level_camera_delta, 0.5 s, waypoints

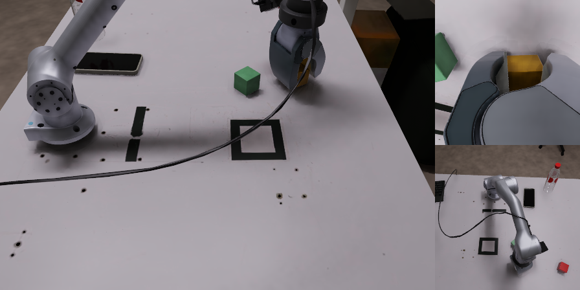R 166 462 662, -1 100 0, 89 1 46, 49. Camera 484, 0 72 70, 100 0 0

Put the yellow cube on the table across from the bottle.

R448461528499503500482
